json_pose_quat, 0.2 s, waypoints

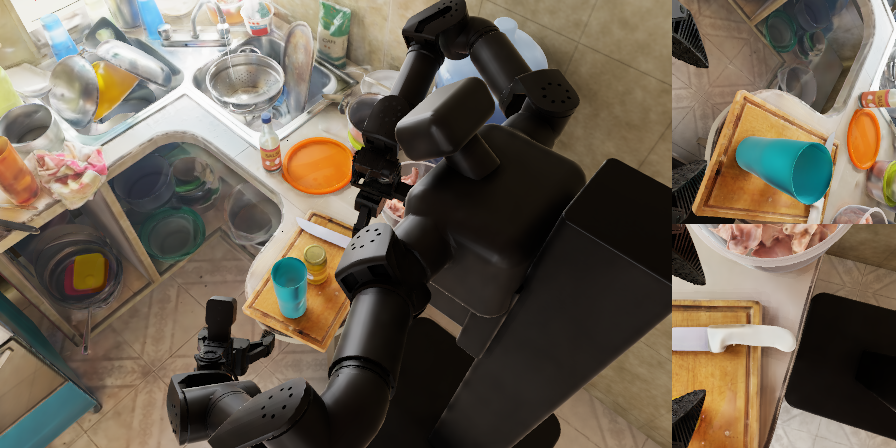R 229 -22 119, 0 0 -100, -29 96 0, 95. L 245 369 166, 42 -56 -71, -80 -60 -1, 85. Camera -212 580 1222, 39 -42 -82, -74 -68 0
{"right": {"position": [0.229, -0.022, 0.119], "rotation": [0.002, -0.145, 0.989, 0.002], "gripper": 0.095}, "left": {"position": [0.245, 0.369, 0.166], "rotation": [0.167, 0.826, -0.416, 0.341], "gripper": 0.085}}

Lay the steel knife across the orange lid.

{"right": {"position": [0.234, -0.016, 0.076], "rotation": [-0.041, -0.148, 0.987, -0.050], "gripper": 0.055}, "left": {"rotation": [0.167, 0.826, -0.417, 0.341]}}
